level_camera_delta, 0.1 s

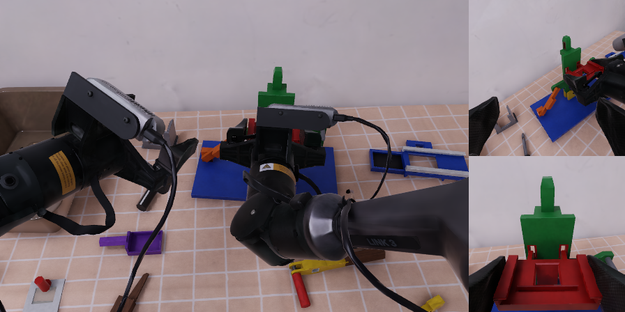R 49 407 436, 9 26 96, 99 2 -10, 78. L -103 319 353, 54 33 78, 78 17 -61, 100. Camera 543, -2 73 68, 100 3 0

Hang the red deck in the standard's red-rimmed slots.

R500500505500500500489 L500500500500500500501
